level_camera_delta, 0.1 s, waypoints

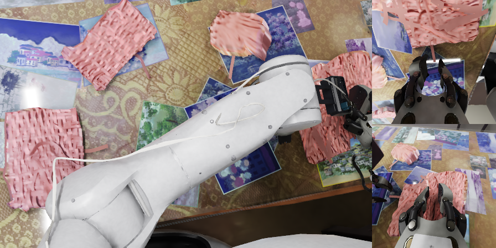R 475 810 259, -34 43 84, 93 0 37, 22. L 338 837 201, 31 95 6, 18 0 -98, 23. Camera 865, 18 96 22, 98 -18 0

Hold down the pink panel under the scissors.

R500499501500500500501 L499501501501499501499
